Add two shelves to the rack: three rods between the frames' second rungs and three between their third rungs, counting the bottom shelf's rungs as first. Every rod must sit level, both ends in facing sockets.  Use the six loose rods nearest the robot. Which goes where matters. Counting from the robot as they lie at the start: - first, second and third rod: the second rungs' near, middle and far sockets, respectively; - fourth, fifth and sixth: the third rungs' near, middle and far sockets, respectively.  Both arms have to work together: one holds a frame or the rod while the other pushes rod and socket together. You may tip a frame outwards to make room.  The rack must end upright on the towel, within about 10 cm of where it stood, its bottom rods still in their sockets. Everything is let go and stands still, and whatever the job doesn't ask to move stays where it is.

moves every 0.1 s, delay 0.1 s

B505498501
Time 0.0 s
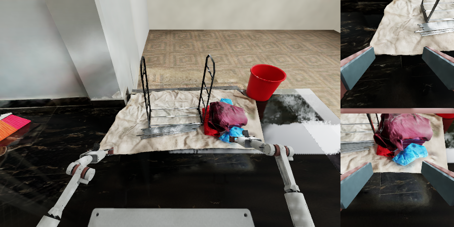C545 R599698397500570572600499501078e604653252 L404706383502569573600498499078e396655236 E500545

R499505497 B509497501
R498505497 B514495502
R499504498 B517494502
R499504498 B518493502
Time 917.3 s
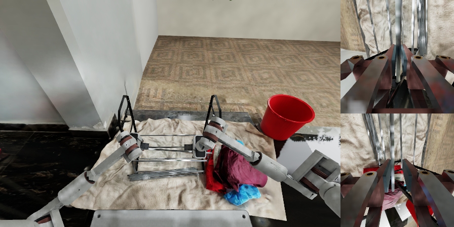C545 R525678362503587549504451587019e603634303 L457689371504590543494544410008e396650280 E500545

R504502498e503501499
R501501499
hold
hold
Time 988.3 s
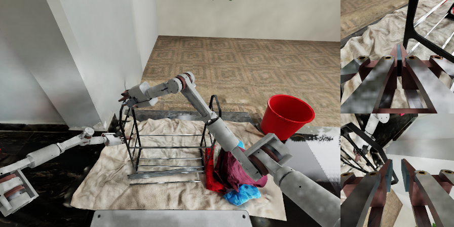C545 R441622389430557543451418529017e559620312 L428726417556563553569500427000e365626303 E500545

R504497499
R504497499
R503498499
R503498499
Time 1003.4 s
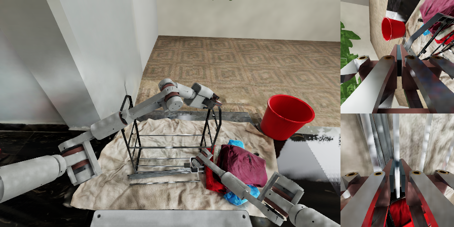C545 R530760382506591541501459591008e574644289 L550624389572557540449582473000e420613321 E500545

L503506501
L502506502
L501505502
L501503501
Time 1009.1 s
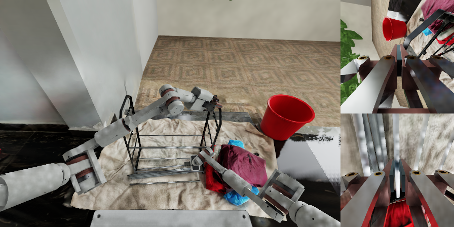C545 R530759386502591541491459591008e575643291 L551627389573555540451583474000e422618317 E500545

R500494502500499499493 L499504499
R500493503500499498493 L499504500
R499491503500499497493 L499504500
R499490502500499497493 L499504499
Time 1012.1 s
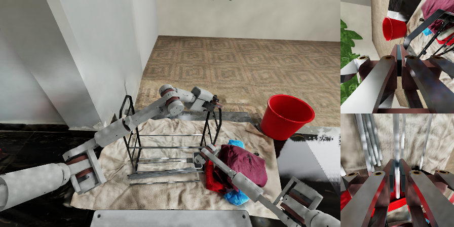C545 R532742384504588548496452588008e588648285 L551627389573555540451583474000e422618317 E500545

R500494497 L499504499
L498504500
L499504500
L499504499
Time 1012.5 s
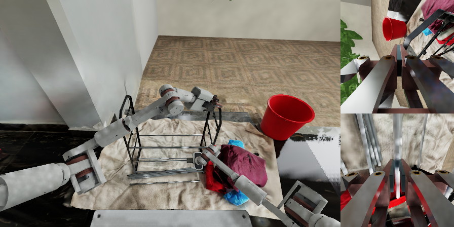C545 R532740383503587549498451587008e590649283 L551627389573555540451583474000e422618317 E500545

L499504500
L499504500
L499504499
L499504499
L499504500
L499504500
L499504499
L499504499
L498504500
R496496498501501500493 L499503500
R492492496502501500493 L499504500
R490491495503501500493 L499504500
R491492496 L499504499
R491492495502500500493 L499504499
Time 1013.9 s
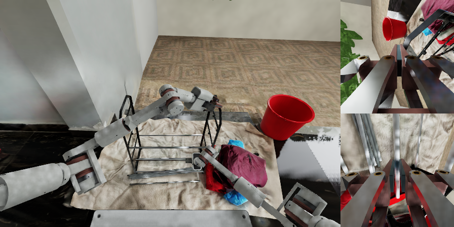C545 R529737382504586551500449586008e589650281 L551627389573555540451583474000e422618317 E500545

R491491495503501500493 L499504500
R490491494 L499504500
R492493495501501500493 L498504499
R495491496502501499493 L498504500
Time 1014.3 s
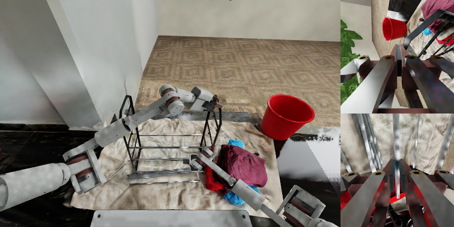C545 R526733380505584554501446584008e588650280 L551627389573555540451583474000e422618317 E500545

R495489494502501499493 L499504500
R495488493501501499493 L499504500
R497488494501501499493 L499504499
R497487495501502499493 L499504499
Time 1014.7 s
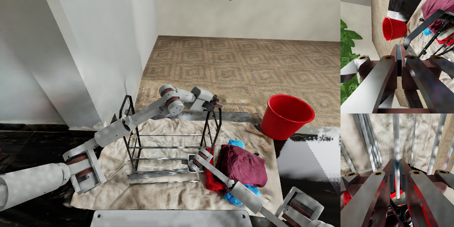C545 R525728377508583556501444583008e587651278 L551627389573555540451583474000e422618317 E500545

R497488494 L499504500
R497494496 L499504500
R500499499 L499504499
L499504500
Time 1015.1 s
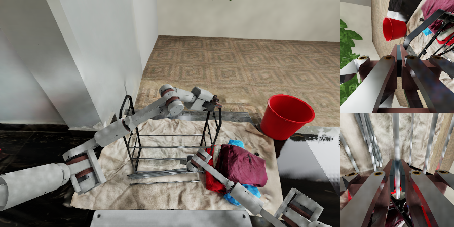C545 R524725376509582556502444583008e587651278 L551627389573555540451583474000e422618317 E500545

L499504500
L499504499
L499504499
L499504500
L499504500
L499504499
L499504499
L498504500
L499504500
L499504500
R501500500 L499504499
R503500499 L499504499
R504500499 L499504500
R504500499 L499504500
R504500500 L498504500
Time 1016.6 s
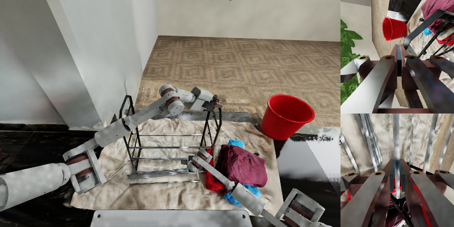C545 R525725375509582556502444583008e588651277 L551627389573555540451583474000e422618317 E500545

R504500500 L499504499
R504500499 L499503500
R504500499 L499503500
R502500499 L499504499
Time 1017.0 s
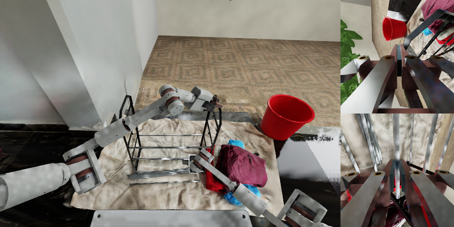C545 R527725375509582556502444583008e589651277 L551627389573555540451583474000e422618317 E500545

L498504499
L499504500
L499504500
L499504499
L499504500
L499504500
L499504500
L499504500
L499504499
L498504499
L498504500
L499504500
L499504499
R502500500 L499504499
R504500500 L499504500
R504500500 L499504500
R503500500 L499504499
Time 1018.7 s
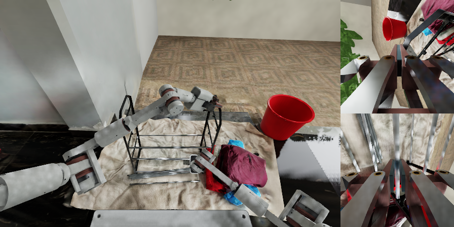C545 R528725375509582556502444583008e590652277 L551627389573555540451583474000e422618317 E500545

R504500500 L499504499
R503500500 L499504500
R503500500 L499504500
R504500500 L499504499
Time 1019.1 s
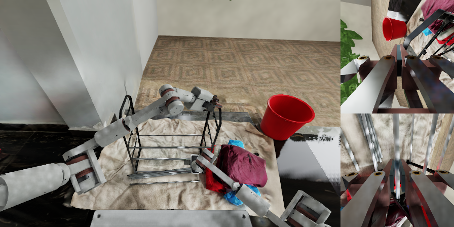C545 R529725375508582556502444583008e591652276 L551627389573555540451583474000e422618317 E500545

R504500500 L499504499
R503501500 L499504500
L499504500
L499504499
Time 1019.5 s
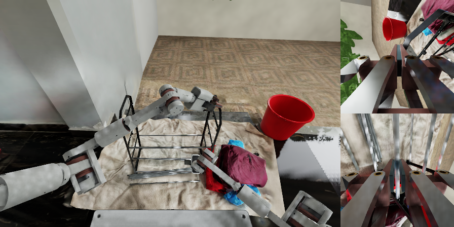C545 R529725375508582556502443582008e592652276 L551627389573555540451583474000e422618317 E500545

L499504499
L499504500
L499504500
L499504499
L499504499
L498504500
L499504500
L499504499
L499504499
L499504500
L499504500
L499504499
R500500499 L499504499
R500500499 L499504500
L499504500
L499504499
L498504499
L498504500
L499504500
L499504500
L499504500
L499504499
L499504499
L499504500
L499504500
L498504500
L499504499
L499504499
R499500499 L498504500
L499504500
R500499499 L499504500
L499504499
L499504499
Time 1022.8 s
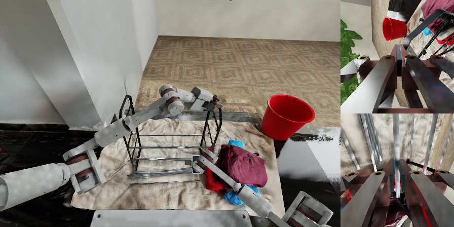C545 R530725374509582556502444583008e592652276 L551627389573555540451583474000e422618317 E500545

L499503500
L499504500
L499504500
L499504500
L499504499
L498504499
L498503500
L499504500
L499504500
L499504499
L499504499
R501500500 L499504500
R503500501 L499503500
R503500501 L499504500
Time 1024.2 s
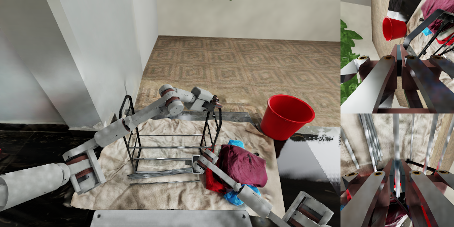C545 R530725374509582556502444583008e593652276 L551627389573555540451583474000e422618317 E500545

R503500500 L499504500
R504500500 L499504500
R503500500 L499504500
L499504499
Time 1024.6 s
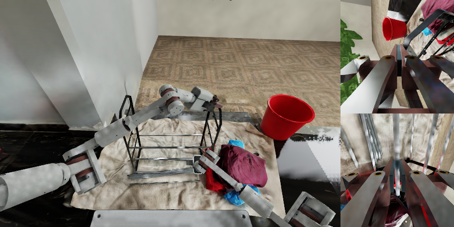C545 R532725374509582556502444583008e594652276 L551627389573555540451583474000e422618317 E500545

L499504499
L499504500
L498504500
L499503499
L499503500
L499504500
L499504499
L499504500
L499504500
L499504499
L498504500
L499504500
L499504499
L500500500
L502497501
L502495502
L502493502
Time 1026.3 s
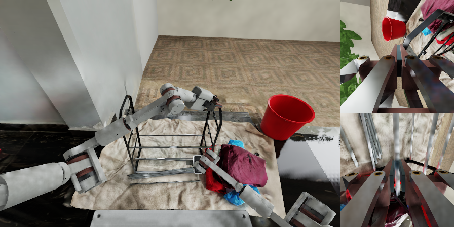C545 R532725374509582556502444583008e594652275 L551627389572557540450582473000e423616317 E500545

L501490501
L500487500
L499485500
L499489500
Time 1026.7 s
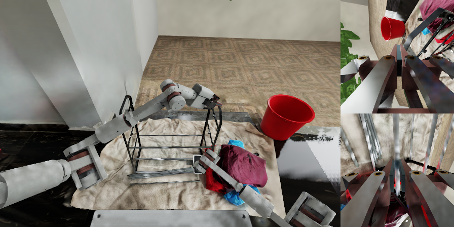C545 R532725374509582556502444583008e594652275 L550624389571558540449581473000e423615319 E500545

L495492498500500500522
L491492497500500500522
L489492497500500500518
L488493497
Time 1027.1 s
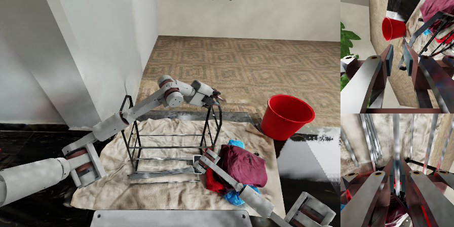C545 R532725375509582556502444583008e594652275 L548620388571558539449582473021e421614319 E500545

L490494497
L495497499
hold
hold
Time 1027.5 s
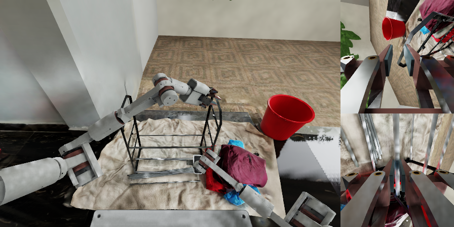C545 R532725375509582556502444583008e594652275 L545619387571558539449582473021e419615319 E500545

hold
L494509499498498501500e497505497
L475535496494493503500e488517491
L452568489488488507500e475531481
L430595479483483511500e466541471
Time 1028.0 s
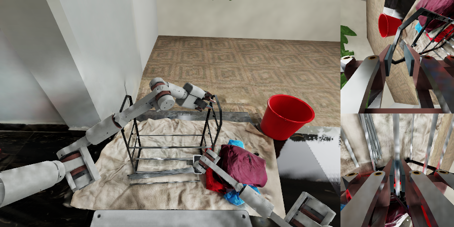C545 R532725375509582556502444583008e594652275 L534633386564565541448576460021e413622314 E500545

L413608466480478512500e459547461
L401612451479475514500e453548451
L396606437480474515500e452544445
L397593428483474515500e452537442
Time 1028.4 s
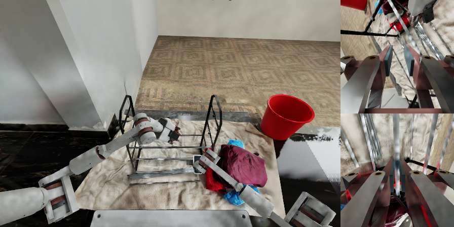C545 R532725375509582556502444583008e594652275 L493678367534587536459548423021e396639297 E500545

L404575426485476514500e455529444
L418556432488480512500e462520450
L438537446492485510500e471512461
L464520466496491506500e483506476
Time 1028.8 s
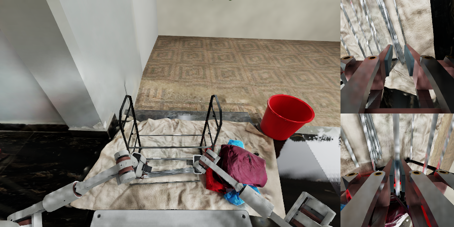C545 R532725375509582556502444583008e594652276 L458703339506596526479527406021e381648279 E500545

L487507487499497502500e493502490
L497502497
hold
hold
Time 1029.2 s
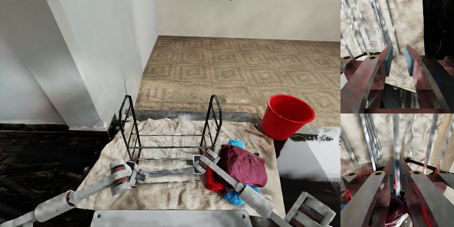C545 R532725375509582556502444583008e594652275 L455704336504597526481526405021e379650275 E500545

hold
L502504509502498500500e502500502
L506516532507494499500e507500505
L509529555512490499500e512499509
L509534567515489499500e516498513
L508532567516492499500e516498513
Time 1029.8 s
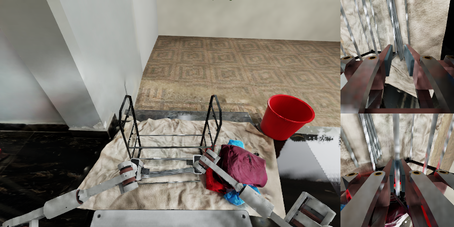C545 R532725375509582556502444583008e594652275 L458715357502591542494542409021e382649277 E500545

L505527555514496500500e514498511
L502517533508498500500e509499507
L500506512e504499503
L501500502
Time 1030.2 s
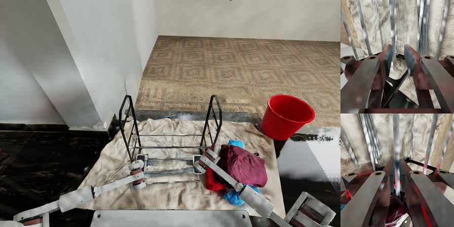C545 R532725375509582556502444583008e594652275 L459723372500585553497553415021e386649281 E500545

L500500500
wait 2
L500502503501501499500
L500503504
L499504504501500499500e508509483
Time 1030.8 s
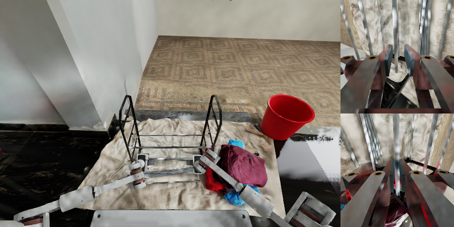C545 R532725375509582556502444583008e594652275 L461723373502584554497554416021e387649279 E500545

L499503504501500498500e512512477
L499505501
L500504502500501499500
L500502503e507505488
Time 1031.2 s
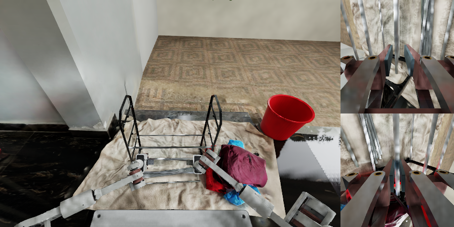C545 R532725375509582556502444583008e594652275 L460724375505583555498555417021e389652274 E500545

L499502503501500499500e509507485
L501504500
L499503501500501499500
L499502503
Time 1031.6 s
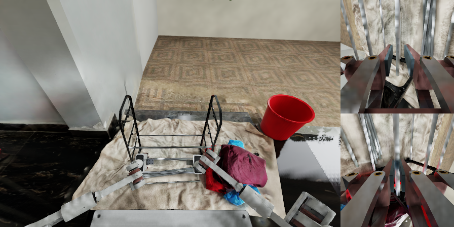C545 R532725375509582556502444583008e594652275 L460725376506583556498556417021e391653271 E500545

L499503503501500499500e504503492
L500503503501500498500e505504490
L500504501
L500503502501501499500
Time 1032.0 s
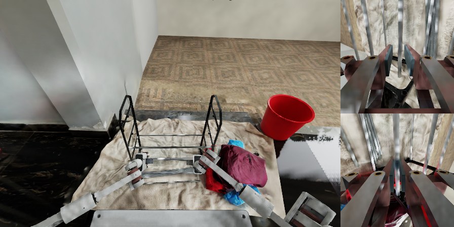C545 R532725375509582556502444583008e594652275 L460726377508582557499557418021e391654270 E500545

L499502503
hold
hold
hold
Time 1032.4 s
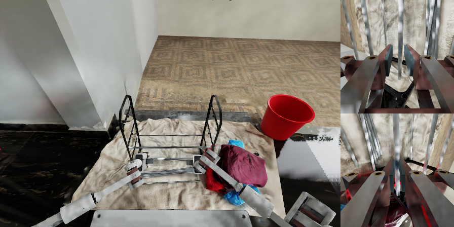C545 R532725375509582556502444583008e594652275 L460726378509581557499558418021e391654270 E500545

hold
L500502500
L500503501
L499503502
L499503502
L499503502
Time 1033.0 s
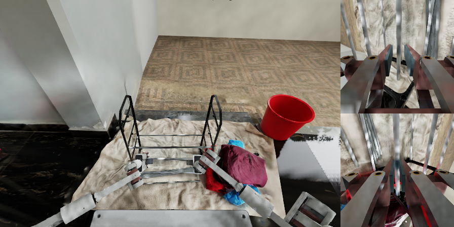C545 R532725375509582556502444583008e594652275 L459728378509582557499557418021e391654270 E500545

L499503501
L499503501
L499503502
L499503502
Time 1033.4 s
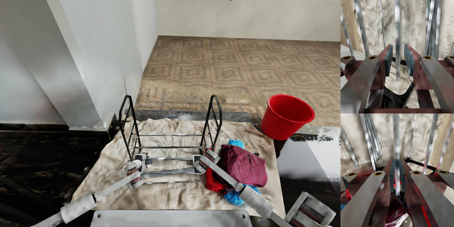C545 R532725375509582556502444583008e594652275 L459729379509582557498557418021e391654270 E500545

L499503502
L499503502
L499503501
L500501501
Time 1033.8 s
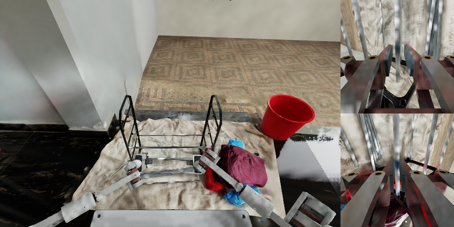C545 R532725375509582556502444583008e594652275 L459730380509582557498558418021e391654270 E500545

hold
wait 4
L500501501
L500501501500500500495
L500500500500500500495
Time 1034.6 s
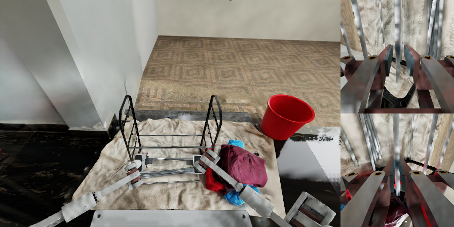C545 R532725375509582556502444583008e594652275 L459731380509582557498558418020e391653270 E500545

L500500500500500500495
L500500500500500500495
L501500500500500500495
L500500500500500500495
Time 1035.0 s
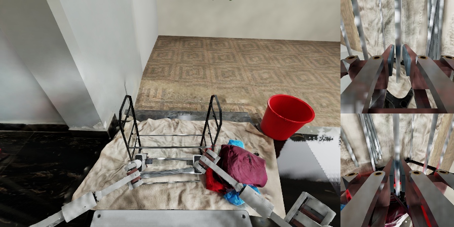C545 R532725375509582556502444583008e594652275 L459731380509582557498558418013e391653271 E500545

L500500500500500500495
L500500500500500500495
L500500500500500500495
L500500500500500500495
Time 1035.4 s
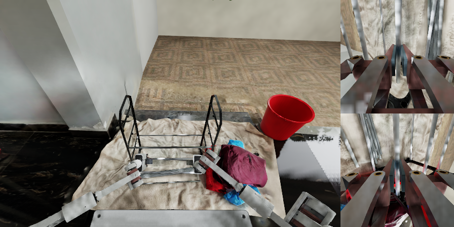C545 R532725374509582556502444583008e594652275 L459731380509582557499558418008e391653271 E500545

L500500500500500500495
L500500500500500500508
hold
hold
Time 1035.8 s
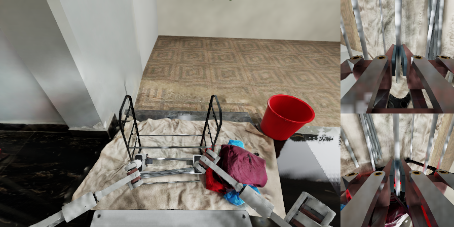C545 R532725374509582556502444583008e594652275 L459731380509582557499558418009e391653271 E500545

hold
R500500500500500499515
R500500500500500499515
R500500500500500500513
hold
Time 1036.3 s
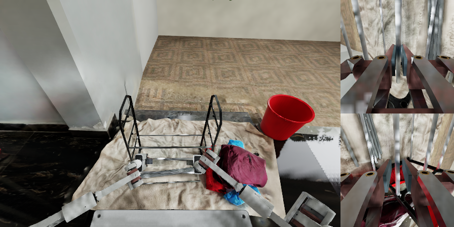C545 R532725374509582556502444583021e594652275 L459731380509582557499558418009e391653271 E500545

hold
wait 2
R499495497
R499490494
R498488492
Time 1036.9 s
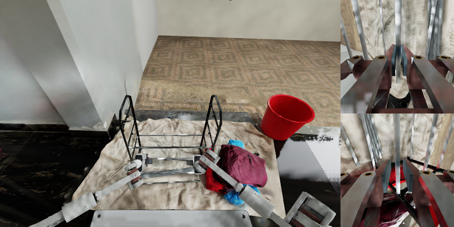C545 R531723373509582556502444583021e594652275 L459731380509582557499558418009e391653271 E500545

R499489492
R498489493
R499489493
R499489492
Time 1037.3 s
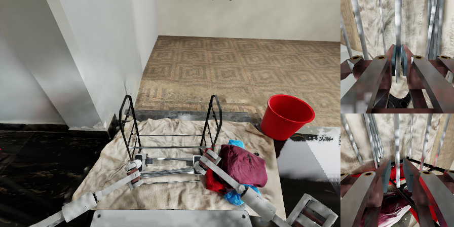C545 R531718370509582556502444583021e595653274 L459731380509582557499558418009e391653271 E500545

R499489492
R499493495
R499497499
hold
